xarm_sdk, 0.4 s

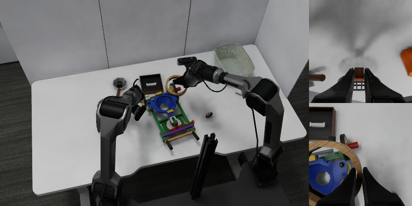R 395 -93 154, 45 0 -89, -3 -100 -1, 8. L 390 217 54, 35 35 -87, -72 70 0, 13. Camera -433 230 1231, 57 -12 -81, -21 -98 0
right.set_servo_cartesian([395.1, -93.0, 153.6, -179.1, -26.7, -2.0])
right.set_gripper_position(70)
left.set_servo_cartesian([389.7, 217.2, 54.2, -179.7, 29.8, -134.0])
left.set_gripper_position(109)

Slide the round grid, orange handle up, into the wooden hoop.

right.set_servo_cartesian([395.1, -92.9, 132.4, -179.0, -26.8, -2.1])
right.set_gripper_position(0)
left.set_servo_cartesian([389.9, 217.4, 97.2, -179.7, 29.6, -134.1])
left.set_gripper_position(0)
